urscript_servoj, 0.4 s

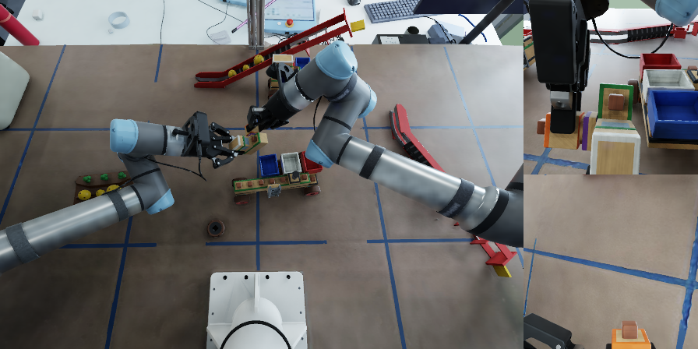R joints 39 -43 63 -33 129 72, 532 3 110, -3 59 -81, 17 -79 -59, 32. L joints -34 -126 -62 -185 -112 -8, 479 49 88, 16 -82 -55, -99 -14 -7, 32. Camera 184 -5 699, 32 -2 -95, -3 -100 1
servoj([0.6880, -0.7522, 1.1057, -0.5763, 2.2572, 1.2581]) # right
rq_move(163) # right
servoj([-0.5847, -2.2054, -1.0739, -3.2261, -1.9544, -0.1379]) # left
rq_move(162) # left

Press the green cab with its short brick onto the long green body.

servoj([0.6874, -0.7514, 1.1022, -0.5743, 2.2615, 1.2616]) # right
rq_move(121) # right
servoj([-0.5852, -2.2051, -1.0738, -3.2259, -1.9518, -0.1380]) # left
rq_move(254) # left
